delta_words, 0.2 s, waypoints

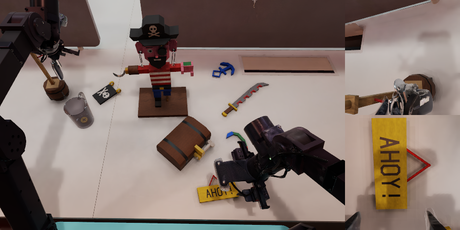R 173 623 182, -28 96 -4, -14 0 99, 59. L -393 475 548, -48 70 53, 86 51 10, 4. Camera 690, -1 84 54, 100 1 0

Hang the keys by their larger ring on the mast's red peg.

R right 6 down 5 near 5 tipright 1 open 1 L right 0 tipaway 0 close 4
